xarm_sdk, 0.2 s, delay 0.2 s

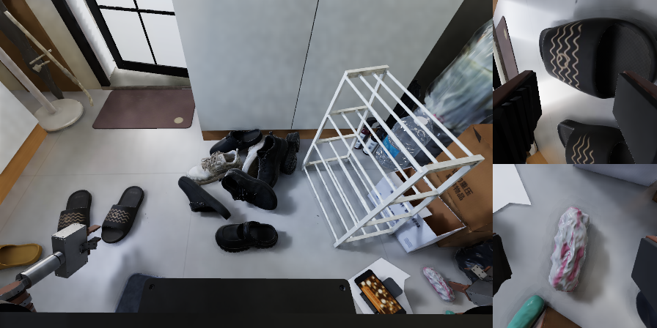R 305 -704 129, 37 17 -91, 49 -87 4, 72. L 454 557 127, 75 -14 -64, -63 12 -76, 41. Base. Camera 153 -1 971, 59 1 -81, 0 -100 0
right.set_servo_cartesian([305.1, -704.4, 128.6, 177.6, -24.0, 30.5])
right.set_gripper_position(847)
left.set_servo_cartesian([453.6, 556.9, 127.3, -130.1, -0.1, -100.5])
left.set_gripper_position(490)
base.move(0.0, 0.0, 0.0)

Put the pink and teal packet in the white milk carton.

right.set_servo_cartesian([308.4, -701.7, 76.5, 180.4, -25.0, 26.5])
right.set_gripper_position(850)
left.set_servo_cartesian([453.4, 556.7, 127.2, -130.2, -0.1, -100.5])
left.set_gripper_position(474)
